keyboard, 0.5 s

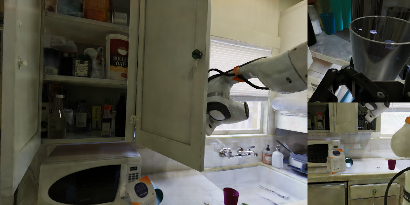R 147 117 821, -62 28 73, 76 0 65, 74. Camera 746, 0 1 100, 100 -4 0

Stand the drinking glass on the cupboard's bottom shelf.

> a44 f3 w54 x40
